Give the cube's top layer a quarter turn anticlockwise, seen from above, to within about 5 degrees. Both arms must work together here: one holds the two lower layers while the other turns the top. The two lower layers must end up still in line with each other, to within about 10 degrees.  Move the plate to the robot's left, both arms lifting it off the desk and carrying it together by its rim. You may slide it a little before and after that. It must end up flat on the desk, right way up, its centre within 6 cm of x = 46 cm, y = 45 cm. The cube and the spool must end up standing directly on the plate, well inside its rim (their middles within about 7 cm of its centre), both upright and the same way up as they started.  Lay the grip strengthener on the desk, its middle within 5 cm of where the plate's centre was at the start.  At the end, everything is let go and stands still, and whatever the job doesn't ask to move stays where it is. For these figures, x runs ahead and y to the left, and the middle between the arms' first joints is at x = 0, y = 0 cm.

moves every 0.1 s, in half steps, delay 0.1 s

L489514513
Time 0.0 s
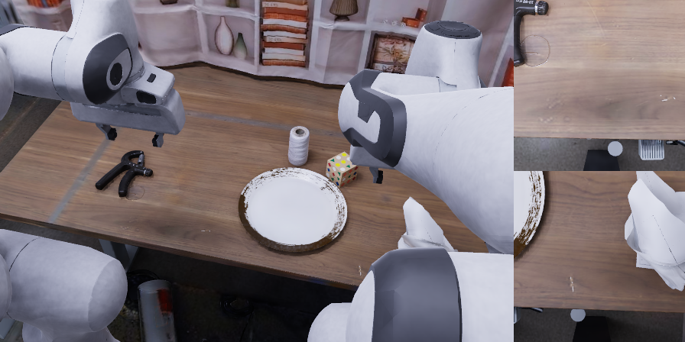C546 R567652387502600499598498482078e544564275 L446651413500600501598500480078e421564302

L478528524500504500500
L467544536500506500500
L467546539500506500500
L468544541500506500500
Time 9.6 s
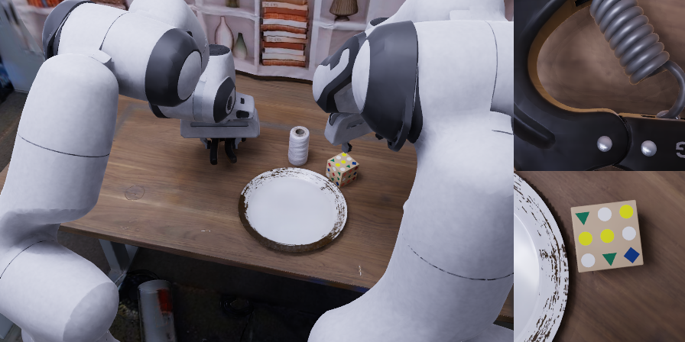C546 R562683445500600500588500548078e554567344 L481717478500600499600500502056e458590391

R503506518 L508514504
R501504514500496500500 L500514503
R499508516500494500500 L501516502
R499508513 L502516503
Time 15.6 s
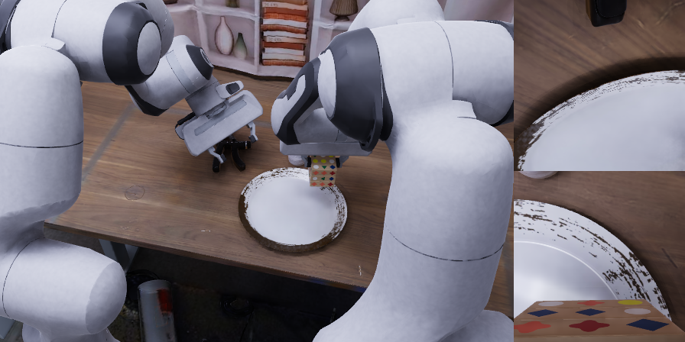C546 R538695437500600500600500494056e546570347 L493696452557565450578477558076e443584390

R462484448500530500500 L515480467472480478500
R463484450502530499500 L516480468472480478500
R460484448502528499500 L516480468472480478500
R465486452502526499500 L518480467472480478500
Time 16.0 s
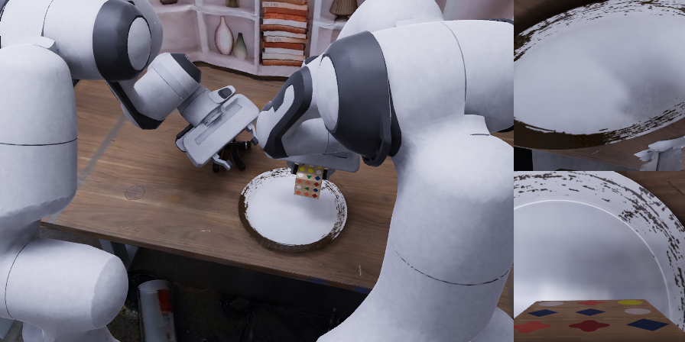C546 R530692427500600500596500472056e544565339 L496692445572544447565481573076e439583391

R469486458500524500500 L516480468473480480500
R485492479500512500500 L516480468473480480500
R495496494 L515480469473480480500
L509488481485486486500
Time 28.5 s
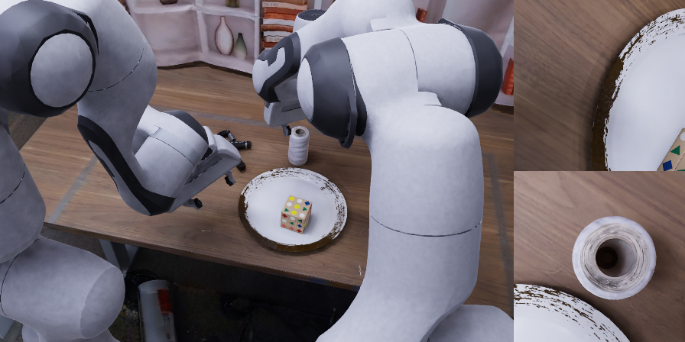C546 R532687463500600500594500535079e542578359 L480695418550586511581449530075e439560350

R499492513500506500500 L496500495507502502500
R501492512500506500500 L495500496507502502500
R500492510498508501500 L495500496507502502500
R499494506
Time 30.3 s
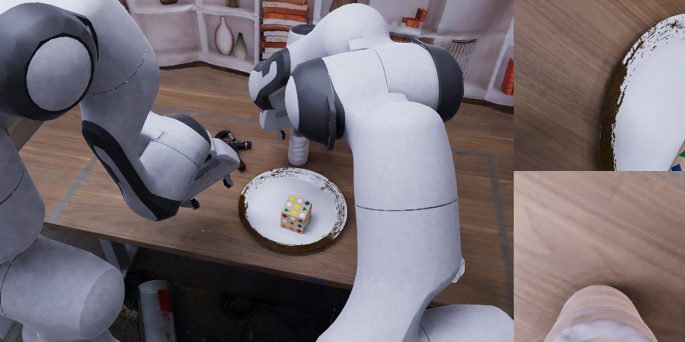C546 R529703474500600499595500530079e540592371 L479695418548587515582450526075e439560349

R498512501
R501518502
R500518503
R500512503
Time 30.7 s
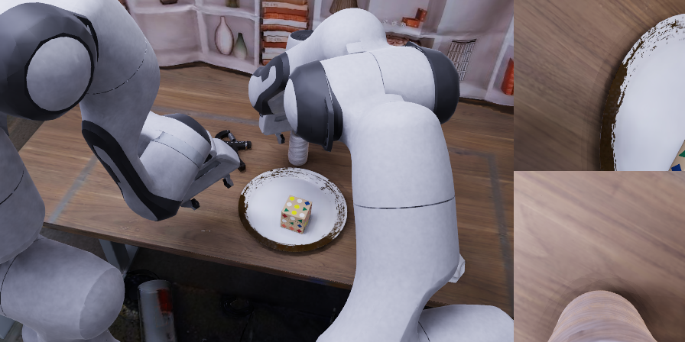C546 R529706474500600499595500530079e539594373 L479695418548587515582450526075e439560349

R498512501
R501514502
R500508503
hold
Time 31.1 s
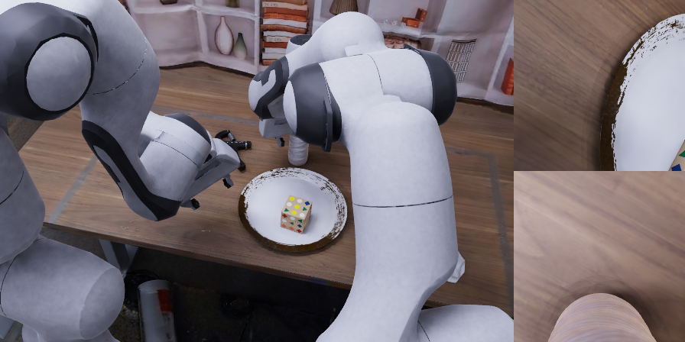C546 R529709474500600499595500530079e539595374 L479695418548587515582450526075e439560349

R498496501
hold
hold
R500498500500500500495
R500500500500498500495
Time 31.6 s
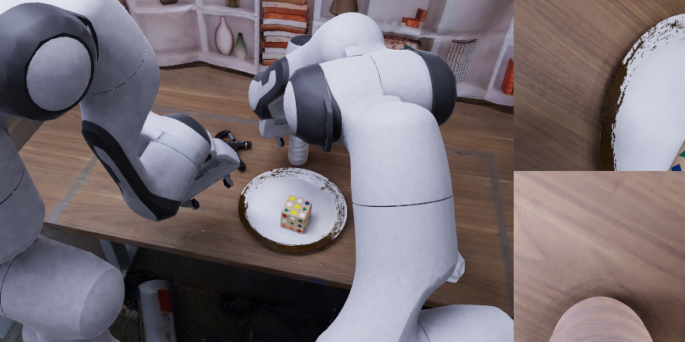C546 R529708474500600500595500530073e540596374 L479695418548587515582450526075e439560349

R500500500500498500493
R500500500500500500493
R500500500500500500495
R500500500500500500493
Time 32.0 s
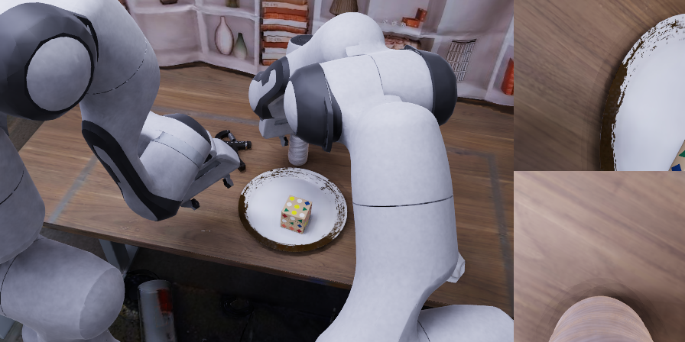C546 R529708474500600500595500530062e540596374 L479695418548587515582450526075e439560349

R500500500502500499493
R500500500502500499493
R500500500500500500493
R500500500500500500493
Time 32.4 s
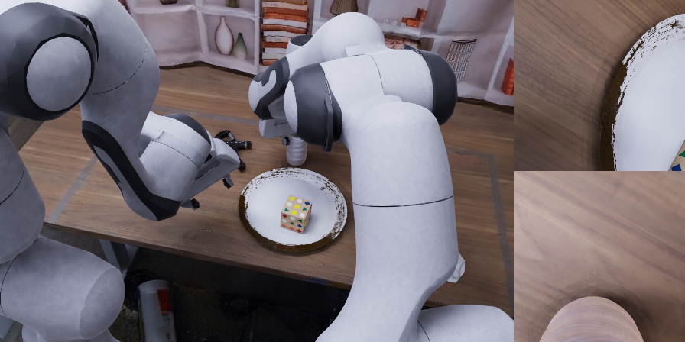C546 R529708474500600500595500530050e540595374 L479695418548587515582450526075e439560349

R500500500500500500493
R500500500500500500495
R500500500500500500495
R500478500500500500506
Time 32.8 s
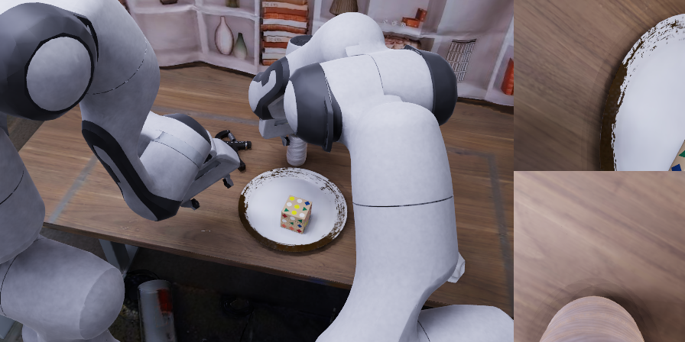C546 R529708474500600500595500530050e540594373 L479695418548587515582450526075e439560349

R499456498
R495440484
R492444469
R488466449
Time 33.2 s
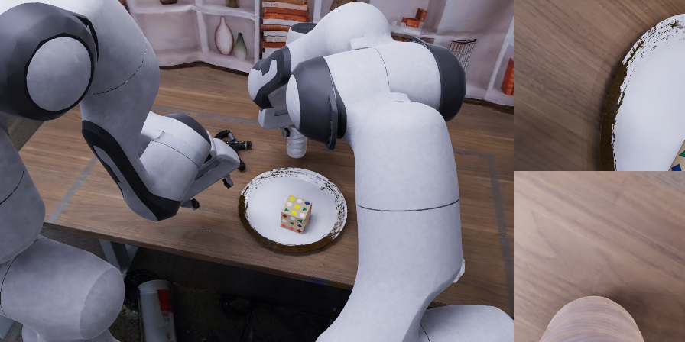C546 R528698472500600500595500530050e540589369 L479695418548587515582450526075e439560349

R485482442
R483494436
R483498436
R482500434
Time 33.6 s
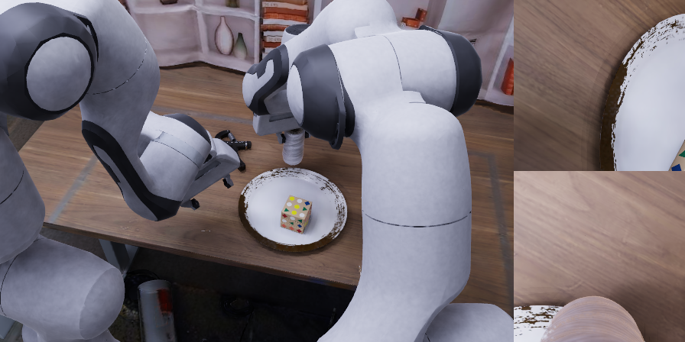C546 R524696460500600499595500530050e539581361 L479695418548587515582450526075e439560349

R482500434
R483504436
R485508439
R491508464
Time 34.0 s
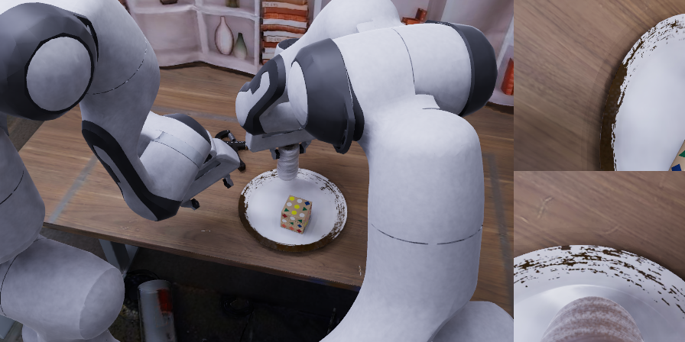C546 R521696446500600499595500530050e539576355 L479695418548587515582450526075e439560349

R495520479
R496528488
R495536484
R495524489
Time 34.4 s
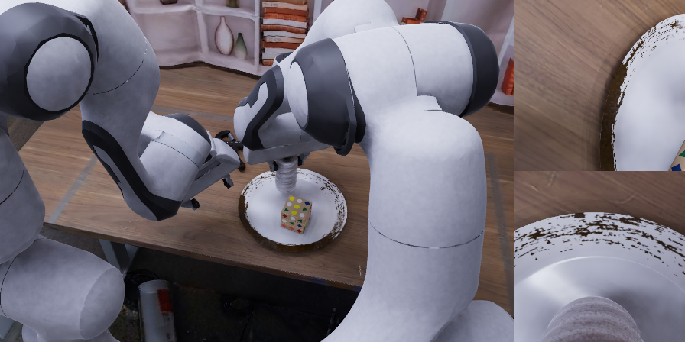C546 R520702442500600500595500530050e538575354 L479695418548587515582450526075e439560349

R498516497
R500516500
R500520500
R498518501
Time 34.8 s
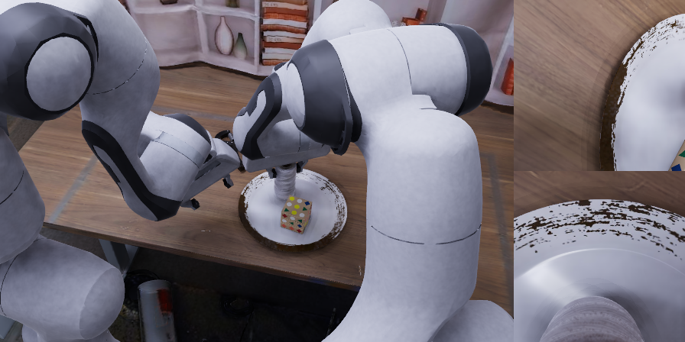C546 R520705442500600500595500530050e538576356 L479695418548587515582450526075e439560349

R498514501
R498514501
R500514503
R500508503
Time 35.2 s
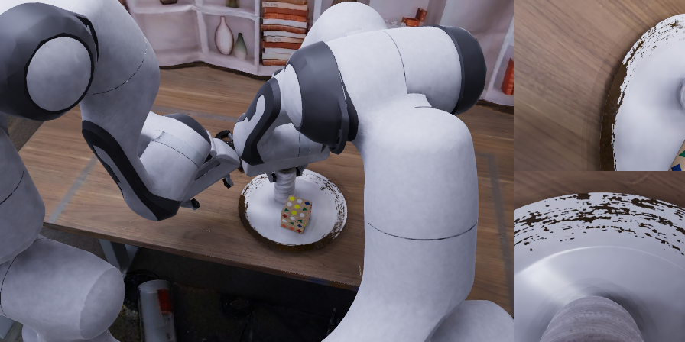C546 R520708441500600500595500530050e537578357 L479695418548587515582450526075e439560349

hold
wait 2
R498500501500500500521
R498500501500500500521
R500500500500500500515
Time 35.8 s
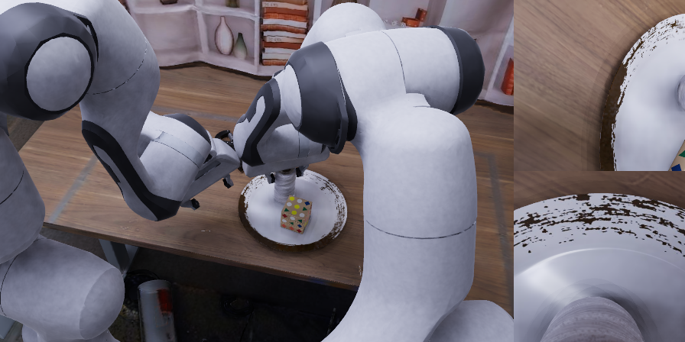C546 R520708442500600500595500530072e537578358 L479695418548587515582450526075e439560349

hold
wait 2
R500478500
R500454500
R502430499
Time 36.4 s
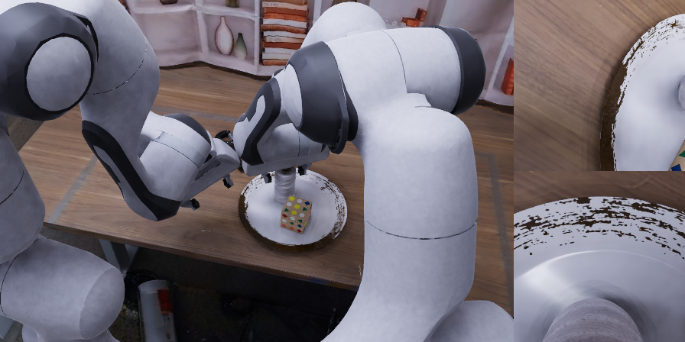C546 R520704442500600500595500530072e538576356 L479695418548587515582450526075e439560349

R506428495
R529450492496500508500
R551468488493500518500
R568484488493500525500
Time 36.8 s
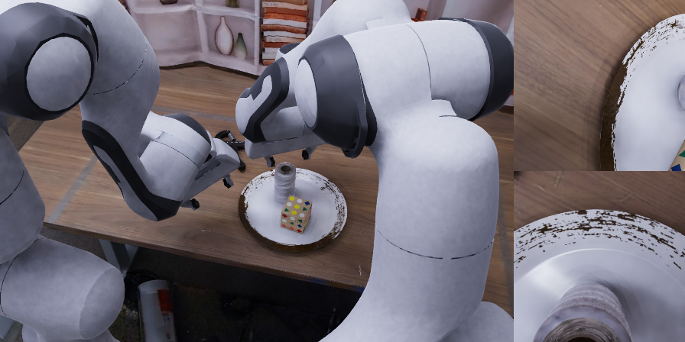C546 R525693441495600498595506530072e542571350 L479695418548587515582450526075e439560349

R566490489493500525500
R559498489492500526500
R560500494492498526500
R566504502493498528500
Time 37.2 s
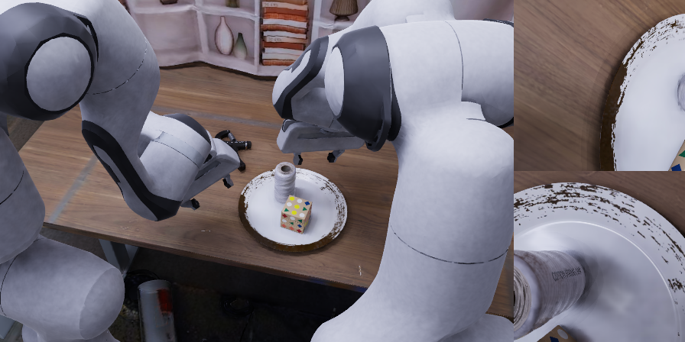C546 R539692439477597492593524529072e550571349 L479695418548587515582450526075e439560349

R561508505493500525500
R535508507496500515500
R526506508497500512500
R520506507495500514500
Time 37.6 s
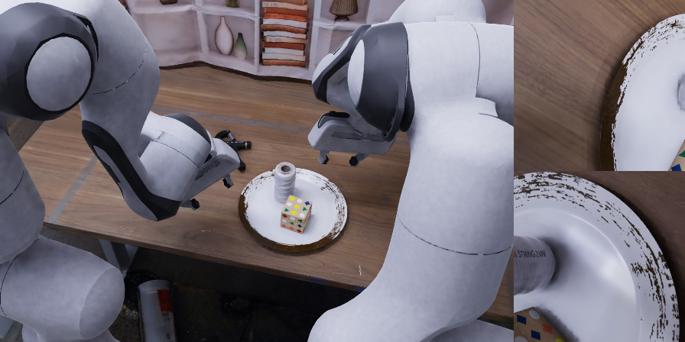C546 R548693440466593489589536528072e556573352 L479695418548587515582450526075e439560349

R536508508496500515500
R531508509498498511500
R513504508499498508500
R508504507498500507500
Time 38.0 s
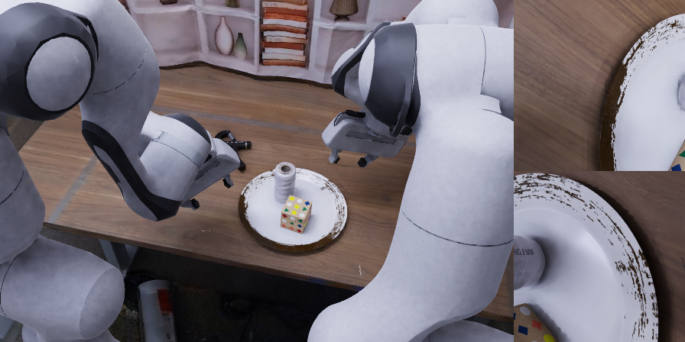C546 R554695441458590487586544527072e559575355 L479695418548587515582450526075e439560349

R515506507498500507500
R515504504498500507500
R511502505499500506500
R509502506499500506500
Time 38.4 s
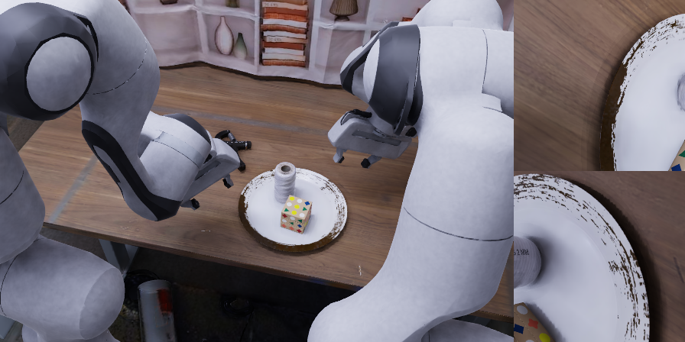C546 R557696442455588485584548526072e561577357 L479695418548587515582450526076e439560349

R511504505499500506500
R506502505
hold
R496498501
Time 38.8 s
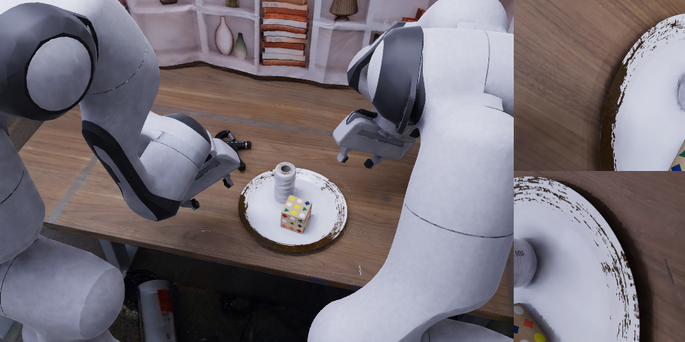C546 R559696443453587485583549526072e562578358 L479695418548587515582450526076e439560349

hold
hold
hold
R499518498500500500495 L510518503500500500494
R496534498500500500495 L519536506500500500494
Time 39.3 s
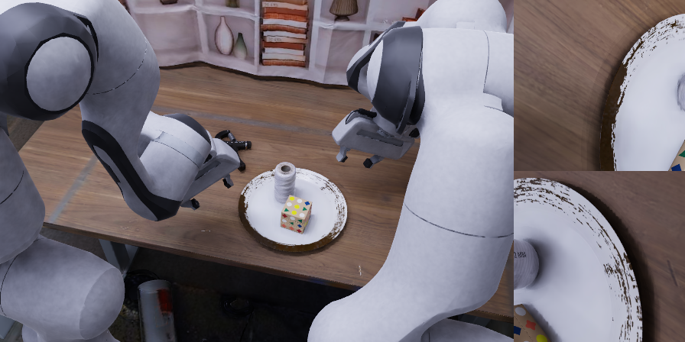C546 R558697443453587485583550526068e562579359 L480696418548586515582449526074e440561352

R494554499500500500493 L530558510498500501489
R494560499501500502493 L532562514500500503489
R496558501501500502495 L534558512501500502489
R496556501502500499493 L531556509501498502489
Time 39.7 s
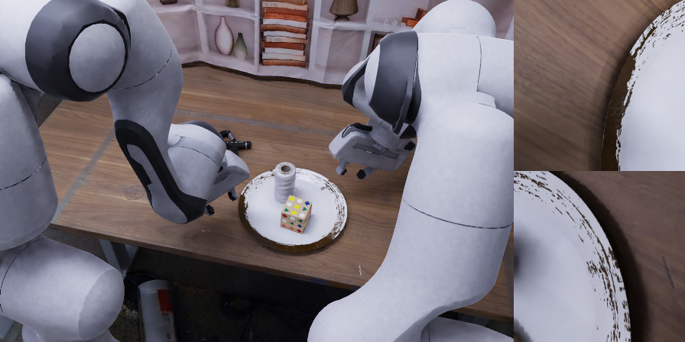C546 R557709442452586485582550526055e563583363 L486707419548586514582450526051e445566363

R497532502502500499493 L518534507501498502489
R494526502500500500493 L514530509501500502489
R493522500501500502493 L516528508501500502493
R493530500501500502493 L521538505500500500489
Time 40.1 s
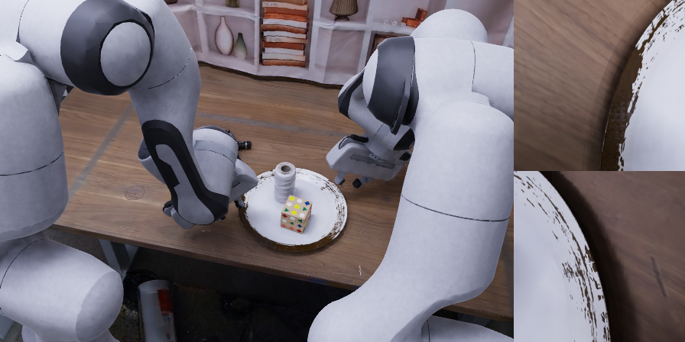C546 R556715441452587484583550526037e563586366 L490714421548586515582449526026e449571371

R494520502500500500493 L512526503498500501496
R494512502500500500493 L506512505501500502505
R491510501500500500493 L506510505501500502495
R490516497 L512518503
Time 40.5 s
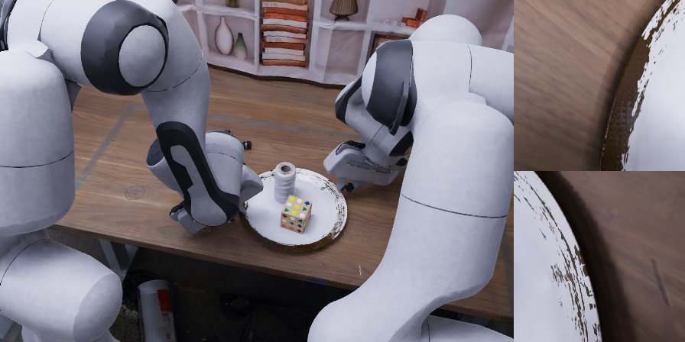C546 R555718441452586484582550526024e563588368 L492717421548586515582449526020e452574375

R494512499502500499496 L508516504
R494506499502500499494 L505512504
R492506499 L505510504
R489510498500500500506 L510514503
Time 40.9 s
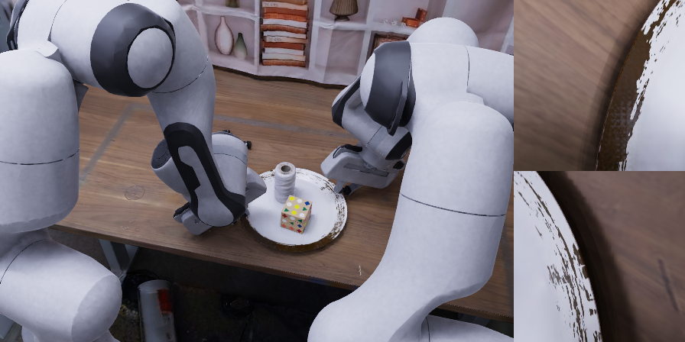C546 R554720441452587485582550526020e563589369 L494720422548586515582450526020e454576377

R490512500 L510516503
R496508501 L505510504
R498504501 L501506502
hold
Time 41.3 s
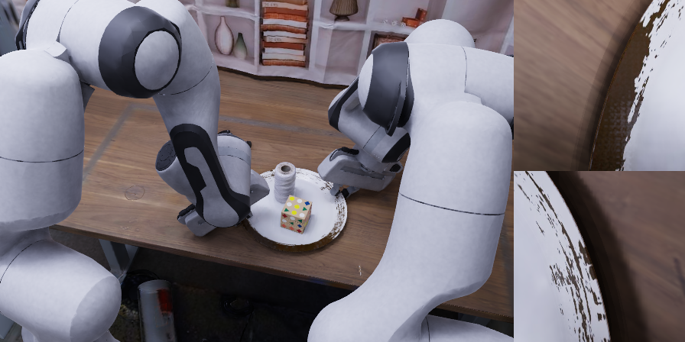C546 R553721440453587484583550526020e563590369 L495721422548586515582450526020e455577378

hold
hold
hold
hold
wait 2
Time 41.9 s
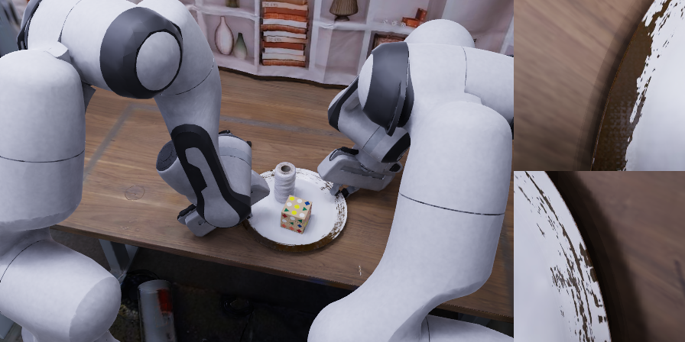C546 R553722441453587485583550526020e563590369 L495722422547587515583450526020e455577378

hold
R500500500500500500495 L500500500500500500495
R500500500500500500495 L500500500500500500495
R500500500500500500495 L500500500500500500495
R497500500500500500495 L503498500499500498495
R498500501500500500495 L500498500500500500495
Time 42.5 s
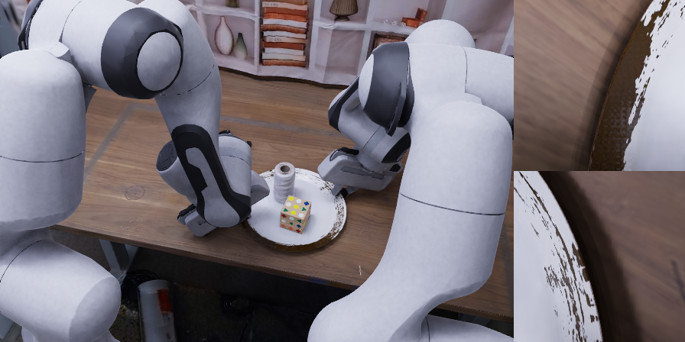C546 R553722441453587485583549526010e563590369 L494722422547587515583451527008e455578378

R496498498498500501495 L506498501499502498495
R493498498498500501495 L506496501500500497495
R493498498498500501495 L506496501500500497495
R492498499498500501495 L506496501502500499508
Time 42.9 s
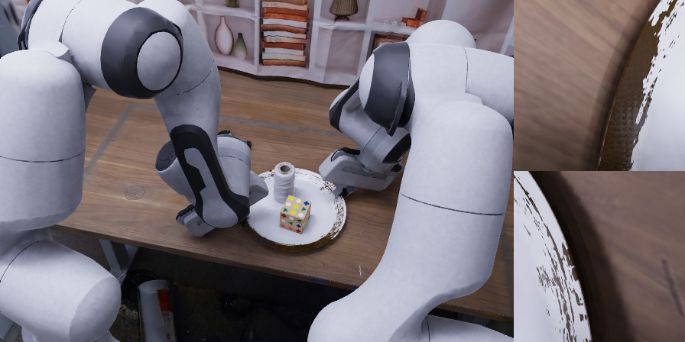C546 R553722441453587485583549526005e563590369 L494722422547587515583450527008e455578379

R492498499498500501508 L506496501
R493498500 L506496501
R494498499 L507496502
R494498499 L507496502
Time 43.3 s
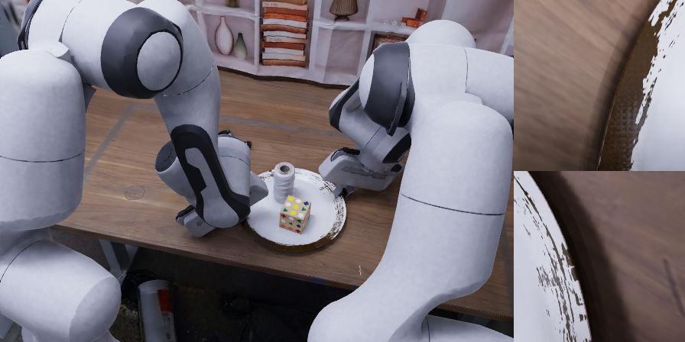C546 R553722441453587485583550526005e563589369 L494722422547587515583451526008e455577378

R494498499 L507496502
R494498499 L506496501
R493498498 L506496501
R493498498 L506496501
R493480498 L506478501
R494462499 L506460501
R492442499 L504438502
R488436497 L502434499
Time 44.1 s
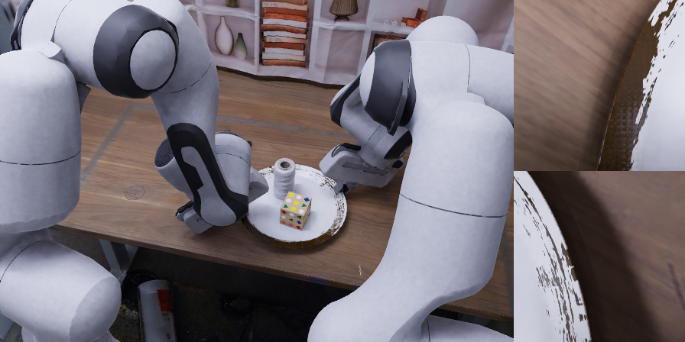C546 R553715441452587486583550526005e562587367 L494716422547587516583451526008e453574374

R470446497498502501500 L481444504499504498500
R455456496498504501500 L465454510499506498500
R437478499500506500500 L446474517498508497500
R431492501500508500500 L441488521498508497500
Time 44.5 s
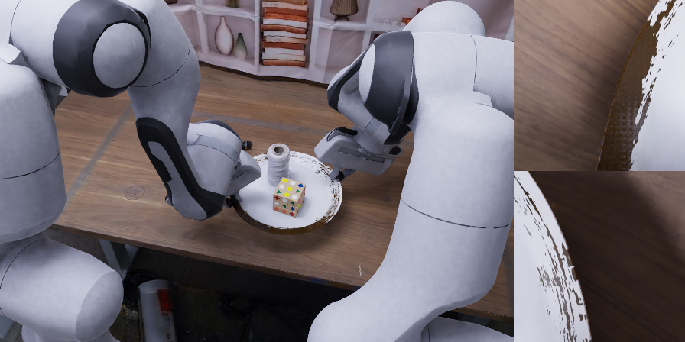C546 R547706442452587487583550524005e560582362 L487707425547587514584451524008e447568368

R430500502500508500500 L439496522499508498500
R432498502500508500500 L441494521499508498500
R432498502498508501500 L443492520499508498500
R431498501498508501500 L440494519499510498500
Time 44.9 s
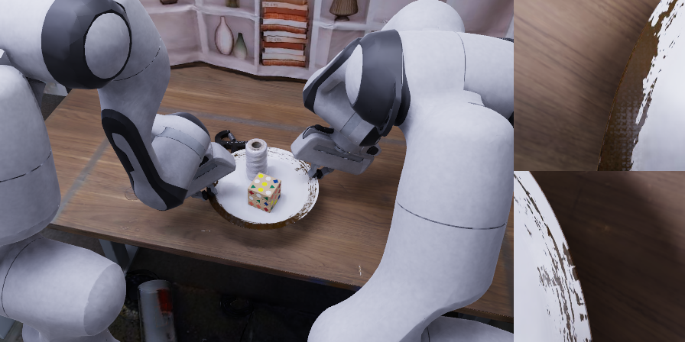C546 R534707442451587489585550519005e555581362 L473707429548587511585451519008e441567368

R430498502500508500500 L441496521499510498500
R430498502500508500500 L441494521499508498500
R431498503500508500500 L443494520499508498500
R431498503500508500500 L443494520500508497500
